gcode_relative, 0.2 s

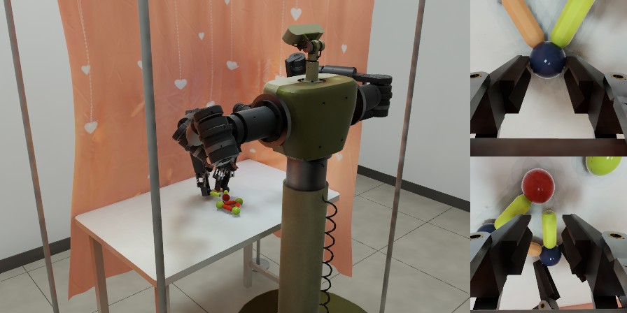R 443 24 63, 13 19 -97, -17 97 17, 29. L 512 52 32, -4 -19 -98, -65 75 -12, 33. Camera -988 1149 863, 72 -60 -34, -64 -77 0

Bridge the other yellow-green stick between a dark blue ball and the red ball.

T1 G91 G1 X-19.4 Y-7.4 Z1.9 A-0.2 B4.6 C-3.8 S30.9
T2 G91 G1 X0.0 Y0.0 Z0.0 A0.0 B0.0 C0.0 S22.4
